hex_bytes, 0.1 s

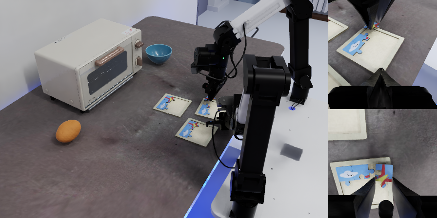R 184 727 1033, -8 100 4, 48 0 87, 28. L 216 743 916, -11 57 82, 99 0 14, 0. Camera 758, 0 61 80, 100 0 0

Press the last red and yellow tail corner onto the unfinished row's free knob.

7FB7F88067F57F47DFCC2800800800800800800FF0
